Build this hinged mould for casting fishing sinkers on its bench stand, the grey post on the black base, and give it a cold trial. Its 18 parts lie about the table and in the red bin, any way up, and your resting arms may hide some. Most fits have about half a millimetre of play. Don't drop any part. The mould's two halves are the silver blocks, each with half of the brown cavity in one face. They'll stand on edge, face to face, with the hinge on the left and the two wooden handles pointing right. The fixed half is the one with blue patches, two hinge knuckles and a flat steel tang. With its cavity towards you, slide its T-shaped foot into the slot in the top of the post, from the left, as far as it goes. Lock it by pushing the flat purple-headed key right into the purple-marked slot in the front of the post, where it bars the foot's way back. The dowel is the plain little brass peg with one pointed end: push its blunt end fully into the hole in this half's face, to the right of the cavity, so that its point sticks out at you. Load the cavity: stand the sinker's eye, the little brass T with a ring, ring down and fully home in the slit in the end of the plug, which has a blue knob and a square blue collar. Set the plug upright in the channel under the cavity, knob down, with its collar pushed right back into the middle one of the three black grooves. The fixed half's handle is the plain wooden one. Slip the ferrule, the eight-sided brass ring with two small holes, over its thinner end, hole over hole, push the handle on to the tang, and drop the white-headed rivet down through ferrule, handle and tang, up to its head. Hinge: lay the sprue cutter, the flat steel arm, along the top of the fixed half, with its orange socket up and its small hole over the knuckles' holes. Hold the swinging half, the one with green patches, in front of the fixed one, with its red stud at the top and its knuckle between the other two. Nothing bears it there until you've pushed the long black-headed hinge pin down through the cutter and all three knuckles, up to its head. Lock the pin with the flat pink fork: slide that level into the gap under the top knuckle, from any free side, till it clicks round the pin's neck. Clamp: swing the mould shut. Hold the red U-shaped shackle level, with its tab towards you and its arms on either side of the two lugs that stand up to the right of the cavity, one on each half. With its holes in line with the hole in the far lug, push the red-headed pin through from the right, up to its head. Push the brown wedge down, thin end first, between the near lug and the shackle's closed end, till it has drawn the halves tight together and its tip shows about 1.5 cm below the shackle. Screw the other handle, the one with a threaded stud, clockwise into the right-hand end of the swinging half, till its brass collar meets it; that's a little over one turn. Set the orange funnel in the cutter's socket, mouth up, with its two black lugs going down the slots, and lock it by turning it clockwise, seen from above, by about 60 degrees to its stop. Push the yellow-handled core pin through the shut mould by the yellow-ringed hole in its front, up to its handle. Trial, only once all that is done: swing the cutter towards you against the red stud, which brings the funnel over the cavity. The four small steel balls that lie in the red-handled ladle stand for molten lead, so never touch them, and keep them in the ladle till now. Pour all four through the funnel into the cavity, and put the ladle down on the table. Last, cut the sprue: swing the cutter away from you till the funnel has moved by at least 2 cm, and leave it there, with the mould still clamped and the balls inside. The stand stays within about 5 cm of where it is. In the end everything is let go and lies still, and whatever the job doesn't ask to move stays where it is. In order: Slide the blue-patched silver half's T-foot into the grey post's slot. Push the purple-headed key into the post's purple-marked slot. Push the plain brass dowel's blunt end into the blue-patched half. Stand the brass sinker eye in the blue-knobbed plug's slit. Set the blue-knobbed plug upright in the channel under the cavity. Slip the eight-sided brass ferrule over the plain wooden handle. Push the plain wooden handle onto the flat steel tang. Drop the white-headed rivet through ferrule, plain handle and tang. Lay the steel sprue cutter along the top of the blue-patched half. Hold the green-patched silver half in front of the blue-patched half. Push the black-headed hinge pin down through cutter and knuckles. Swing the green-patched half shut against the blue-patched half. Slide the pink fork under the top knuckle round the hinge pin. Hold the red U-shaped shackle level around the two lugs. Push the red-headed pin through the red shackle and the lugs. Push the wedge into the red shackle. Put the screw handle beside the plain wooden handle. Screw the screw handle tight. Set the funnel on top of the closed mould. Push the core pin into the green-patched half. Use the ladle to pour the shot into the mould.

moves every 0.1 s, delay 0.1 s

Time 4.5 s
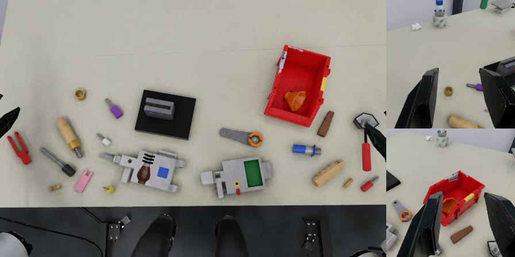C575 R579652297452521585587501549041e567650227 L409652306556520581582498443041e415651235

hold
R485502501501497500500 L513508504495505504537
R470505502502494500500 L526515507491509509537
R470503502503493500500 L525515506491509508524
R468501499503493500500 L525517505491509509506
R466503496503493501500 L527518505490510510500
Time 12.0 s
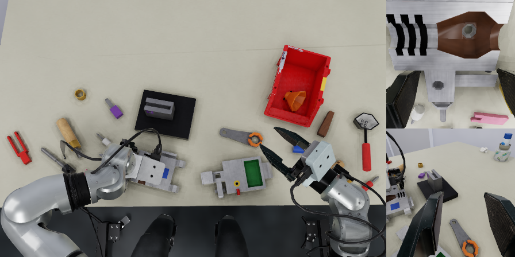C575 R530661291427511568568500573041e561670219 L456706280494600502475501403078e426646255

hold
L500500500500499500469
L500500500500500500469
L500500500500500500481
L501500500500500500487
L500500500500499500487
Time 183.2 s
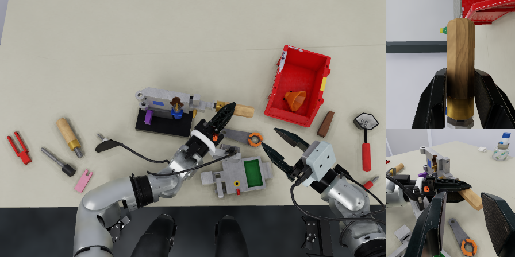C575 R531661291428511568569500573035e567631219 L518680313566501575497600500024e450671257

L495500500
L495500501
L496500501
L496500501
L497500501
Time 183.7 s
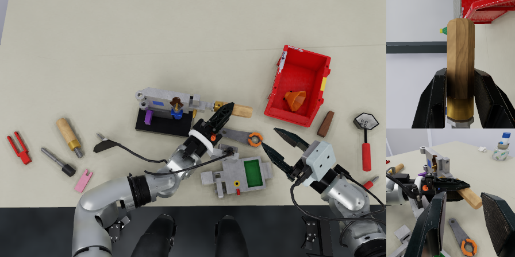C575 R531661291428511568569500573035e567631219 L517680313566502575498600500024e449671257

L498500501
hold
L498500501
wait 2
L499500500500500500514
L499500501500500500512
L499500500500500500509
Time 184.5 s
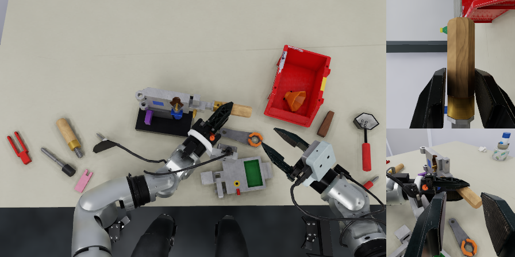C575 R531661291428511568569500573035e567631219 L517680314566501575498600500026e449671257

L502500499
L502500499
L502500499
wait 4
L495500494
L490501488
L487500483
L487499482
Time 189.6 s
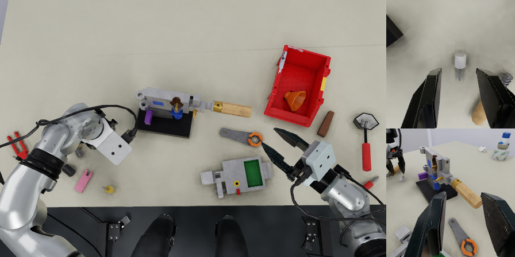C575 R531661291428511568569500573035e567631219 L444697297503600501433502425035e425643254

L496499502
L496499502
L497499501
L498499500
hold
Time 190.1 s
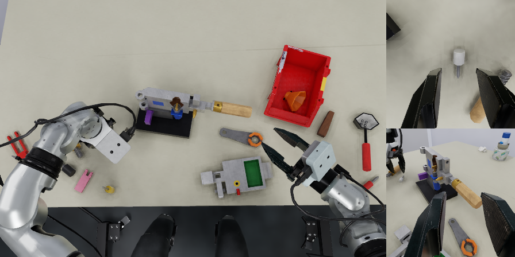C575 R531661291428511568569500573035e567631219 L443697297501600501434501425035e425643254

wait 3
L500508500500500500492
L500514499500499500492
L500517499500499500495
L500516499
L501512499
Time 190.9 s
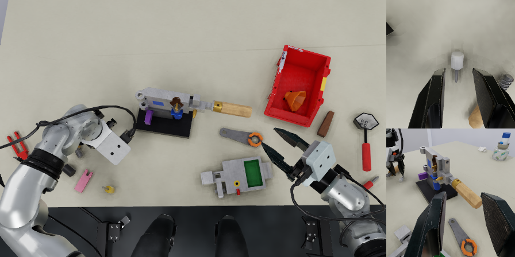C575 R531661291428511568569500573035e567631219 L442700297501600501435501424028e425644254

L501510499
L501510499
L501511499
L501511499
L501510500
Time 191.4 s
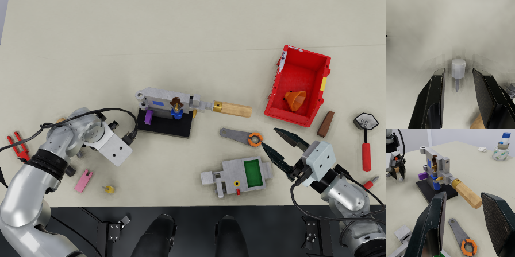C575 R531661291428511568569500573035e567631219 L443704297501600501435501424028e425646254

L501507500
L500505499
L500503498
L501503498
L500503499
L500503499
L501502499
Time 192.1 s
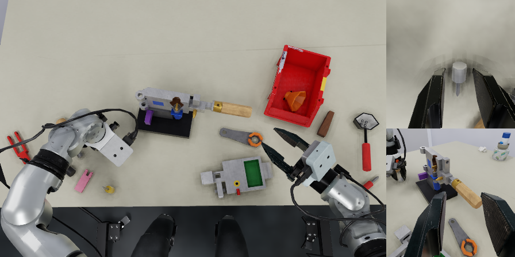C575 R531661291428511568569500573035e567631219 L442705297501600501435501424028e426647255

hold
hold
hold
L500500500500500500473
L500500500500500500473
L500500500500500500486
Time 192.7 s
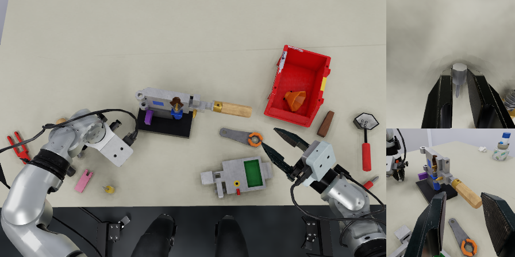C575 R531661291428511568569500573035e567631219 L442706297501600501435501424014e426647255

L500500500500500500488
L500500500500500500488
L500500500500500500488
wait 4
L508485502502498495490
L516470505504497491490
L528466508507494484490
L534471510508493481490
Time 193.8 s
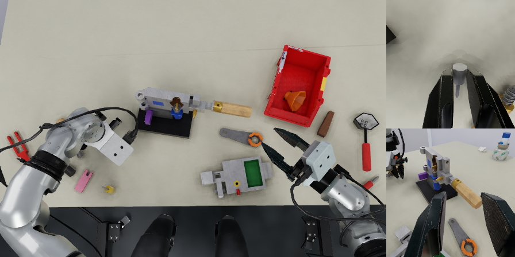C575 R531661291428511568569500573035e567631219 L445701297506600503437506423013e425645254

L537476510508492479490
L536476510508491478490
L534475509507490478490
L533473509507490477490
L532471508507490478490
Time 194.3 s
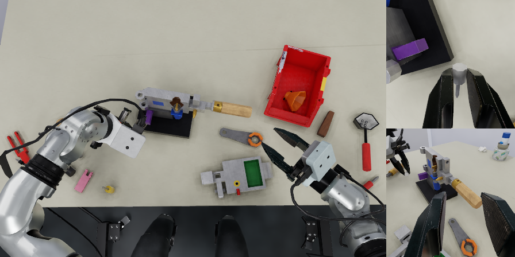C575 R531661291428511568569500573035e567631219 L460691301534593515453531417013e423644252

L530470507507489478490
L527469505506488478490
L526469504505488478490
L523468503504487479490
L522468501503487479490
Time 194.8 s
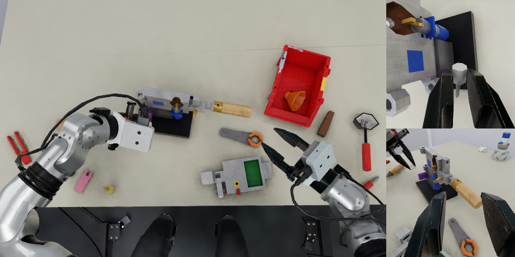C575 R531661291428511568569500573035e567631219 L472680302557577529479548415013e421643249

L519469499502485480490
L518470497501485481490
L516474496501484482490
L515477496502483483490
L515481499503482484490
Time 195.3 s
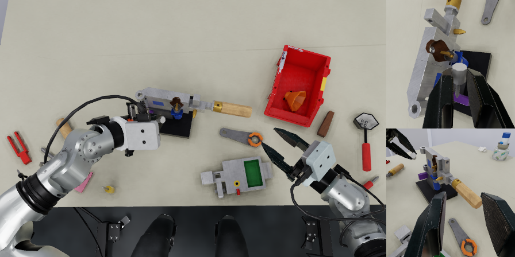C575 R531661291428511568569500573035e567631219 L480669302567559545513550414013e420643247

L516483501504482485490
L516485507506483485490
L517486511507484484490e510522512
L516485516509485484490e513525514
L514483518509485484490
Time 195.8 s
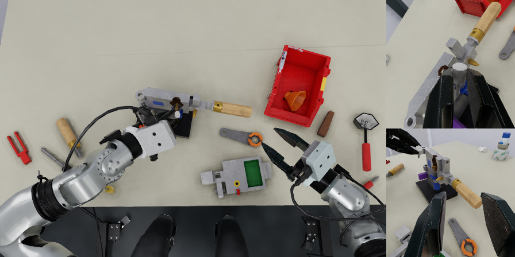C575 R531661291428511568569500573035e567631219 L487664303566542563542549423013e421647249

L512482520510485484490
L513484520508485483490
L512486521507485482490
L513486521507485482490
L512488519506484482490
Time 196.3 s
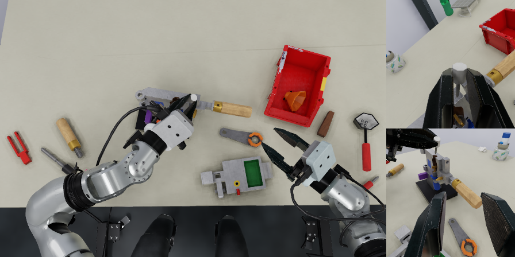C575 R531661291428511568569500573035e567631219 L495659310559519579568541439013e430658256

L513490516505484483490
L512494512503483483490
L512496509502483484490
L513499504500483484490
L513502501500482485490
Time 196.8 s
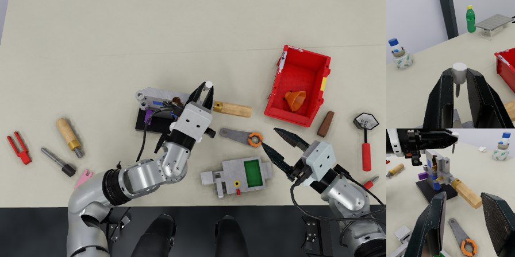C575 R531661291428511568569500573035e567631219 L503656316539502592590520461013e446668259

L513508497499483486490
L512511494499485488490
L509510494499488491490
L506509495500493496490
L503509497501498499490
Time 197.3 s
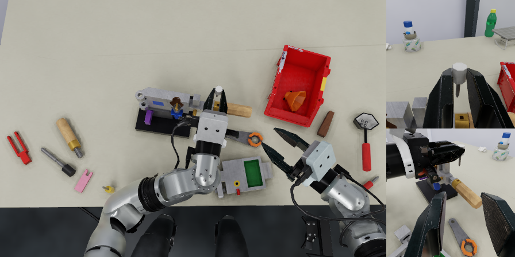C575 R531661291428511568569500573035e567631219 L507661315517502599599502483013e460674256

L502508497
L503506497
L504505497
L504505497
L504505497
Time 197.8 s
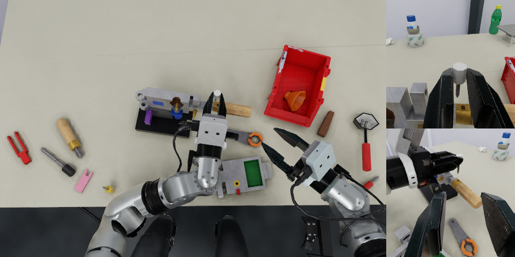C575 R531661291428511568569500573035e567631219 L507665315515502599599501485013e460676254

L504503497
L504500498
L504498498
L504497497
L504496497
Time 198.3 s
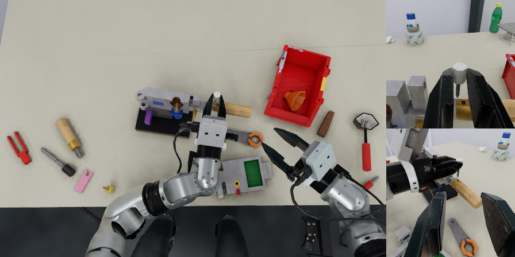C575 R531661291428511568569500573035e567631219 L507667315515502599599502485013e460677254

L504496497
L503497497
L503498498
L502498499
hold
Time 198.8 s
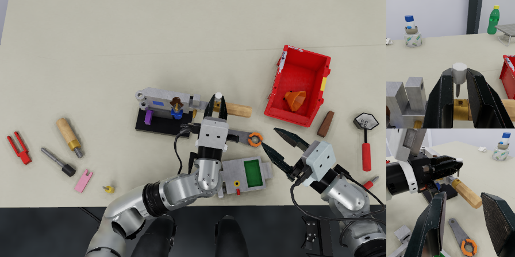C575 R531661291428511568569500573035e567631219 L508667314516500599599502484013e460677254

hold
L502501499
L503503497499501500490
L502504498
L500505499
L500504500
L500504500
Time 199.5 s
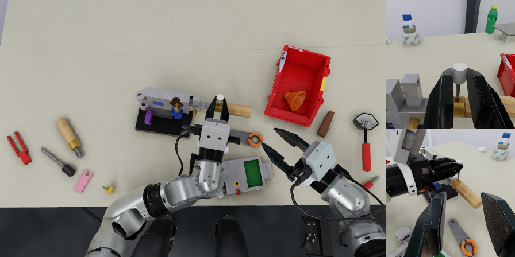C575 R531661291428511568569500573035e567631219 L509667313517501599599501483013e460677253

L499504501
L499504501
L499504501
L499504500
L499505500
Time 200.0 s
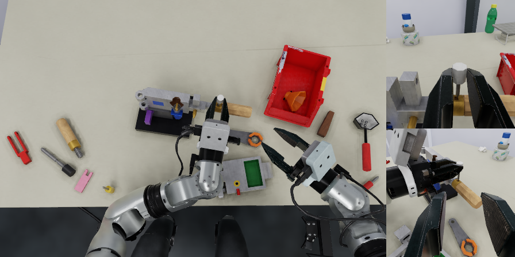C575 R531661291428511568569500573035e567631219 L509668313517501599599501483014e460677253

L499504500
L499503501
L499503501
L499503501
L499502501
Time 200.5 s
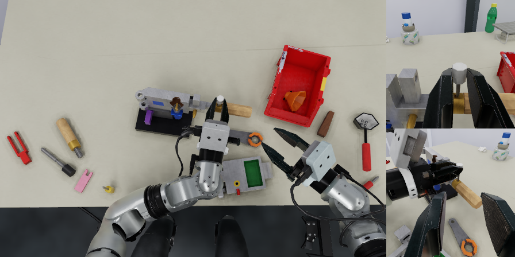C575 R531661291428511568569500573035e567631219 L509669313517501599599501483014e460678253

L499502500
hold
hold
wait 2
L499503500501500500490
L499506500502500500490
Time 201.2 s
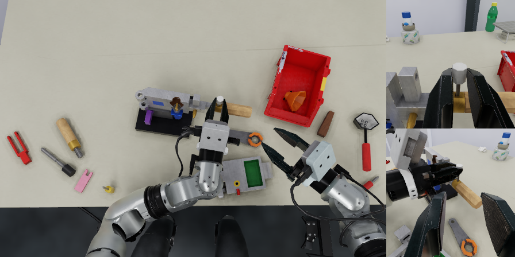C575 R531661291428511568569500573035e567631219 L509669313517501599599501483014e460678252

L500505500
L500505500
L500506500
L500505500
L500506500
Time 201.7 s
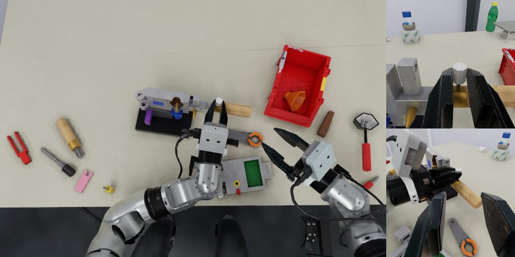C575 R531661291428511568569500573035e567631219 L508672313517500599599501483014e459679251

L500507500
L500506500
L500504500
L500504500
L500504500
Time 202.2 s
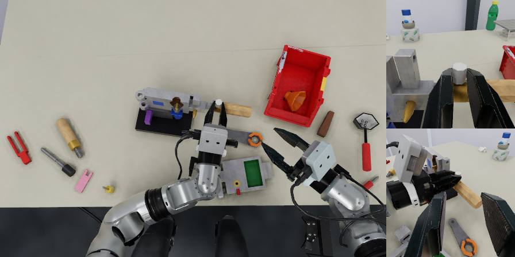C575 R531661291428511568569500573035e567631219 L508674313517499599599501483014e459679250

L500505500
L501503500
L501502500
L501502500
L501502500
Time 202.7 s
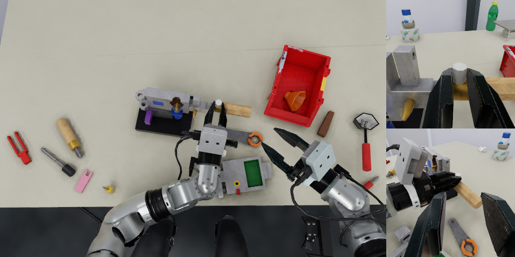C575 R531661291428511568569500573035e567631219 L508675313517499599599501483014e459680250

L501502500
L500502500
L500502500
L500502500
L500502500
L500502500
hold
hold
hold
L500500500
L500499500
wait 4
L500499500500500499514
L500499500501500499512
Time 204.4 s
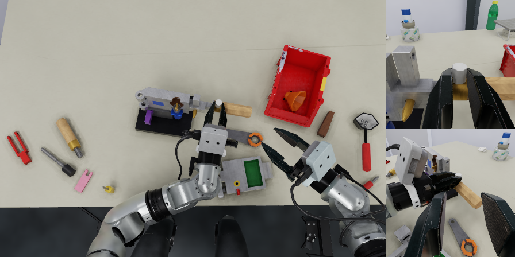C575 R531661291428511568569500573035e567631219 L508675313517499599599502483014e459680250

L500499500501500499509
L500496500
L500496500
L500497500
L500498500
